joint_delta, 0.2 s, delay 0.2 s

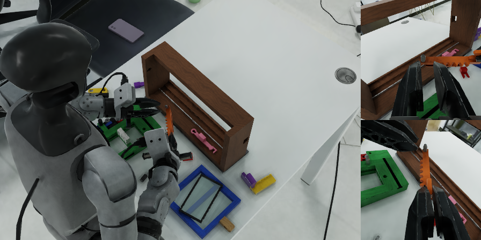R joints 15 -31 19 -39 -4 15 18, 227 -61 106, 72 61 -33, 69 -64 33, 5. L joints -9 49 -42 -35 -24 13 17, 259 17 119, 77 -61 -19, -64 -75 -17, 15. Camera -168 -475 1054, 40 38 -84, 69 -72 0

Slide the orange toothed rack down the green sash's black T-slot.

R500500499500500499500495 L538532509471505482512499
